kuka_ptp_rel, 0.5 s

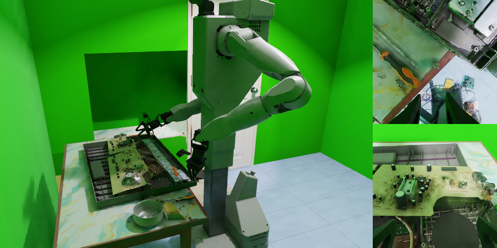R joints 28 -3 -2 103 -3 -7 -1, 446 -262 116, 92 -4 -38, -4 -100 1, 89. L joints -12 72 -38 -114 35 46 6, 303 350 100, 16 -9 -98, -76 -65 -6, 28. Torso joints -46. Base. Camera 742 1428 791, -33 -88 -34, -94 35 0

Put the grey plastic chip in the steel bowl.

L: PTP_REL {A1 8.77, A2 -3.26, A3 -8.24, A4 4.83, A5 -8.59, A6 3.10, A7 9.68}
L: GRIP(27.2)
